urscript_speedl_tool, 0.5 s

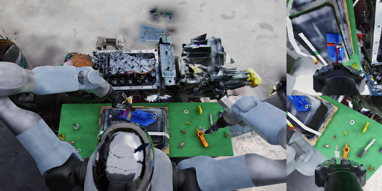R 336 1091 255, -29 95 -11, 77 30 56, 13. L -43 1050 362, 64 74 -22, 33 0 95, 6. Camera 1726, 1 92 38, 100 -1 0

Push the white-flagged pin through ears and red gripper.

speedl(in_tool([0.140, -0.104, -0.059, -0.22, 0.08, -0.65]), a=5) # right
rq_move(255) # right
speedl(in_tool([0.000, 0.000, 0.000, 0.00, 0.00, 0.00]), a=5) # left
rq_move(255) # left
